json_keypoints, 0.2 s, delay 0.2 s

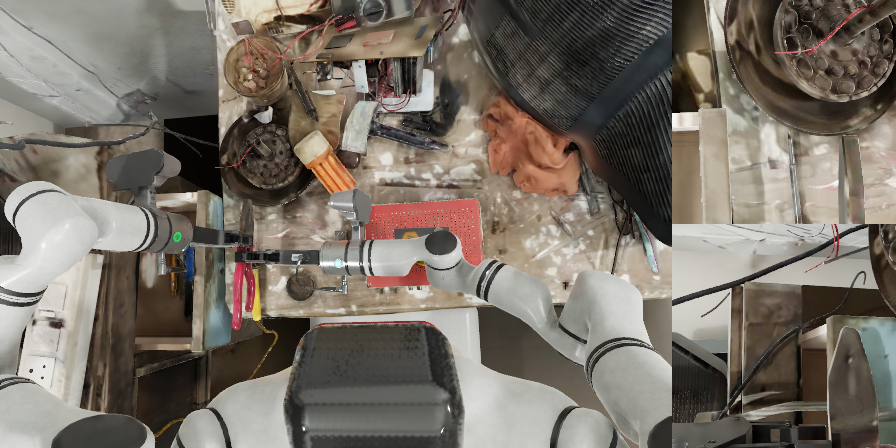R 200 229 97, 6 98 -20, -1 -20 -98, 40. L 227 246 122, -2 -26 -97, -5 -96 26, 36. Camera 154 -16 855, 13 12 -98, -4 -99 -13
{"right": {"points": [193.8, 111.8, 121.4, 200.8, 235.1, 126.3, 200.1, 223.1, 67.9]}, "left": {"points": [229.4, 276.9, 238.0, 225.8, 218.9, 129.4, 228.8, 272.4, 114.9]}}

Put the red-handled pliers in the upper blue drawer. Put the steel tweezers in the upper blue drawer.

{"right": {"points": [193.8, 111.7, 121.4, 200.5, 231.1, 107.0, 200.3, 227.0, 87.2]}, "left": {"points": [227.9, 267.2, 205.5, 226.2, 226.0, 92.4, 227.3, 245.3, 87.1]}}
